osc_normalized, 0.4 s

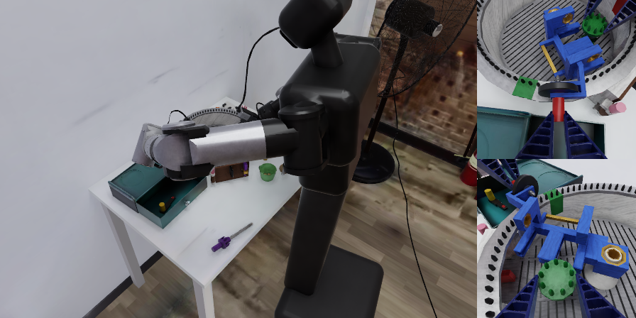R 350 -87 101, 65 59 -48, 66 -75 -2, 44. L 429 74 128, -2 -70 -71, -100 4 -1, 13. Camera -151 858 1044, 31 -65 -70, -90 -44 1

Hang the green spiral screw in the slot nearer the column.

[-0.003, 0.004, 0.003, -0.004, 0.000, 0.003, 1.00, 0.000, 0.000, 0.000, 0.000, 0.000, 0.000, 1.00]
